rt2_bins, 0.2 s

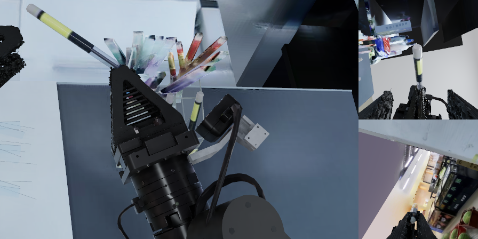R 282 -106 276, 92 33 21, 27 -13 -95, 7. L 307 -2 279, 38 -92 8, -17 2 98, 50. Camera -8 -2 717, 47 -29 -83, -14 -96 26

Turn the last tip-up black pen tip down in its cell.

0 128 128 128 128 128 128 255 128 128 128 128 128 128 115
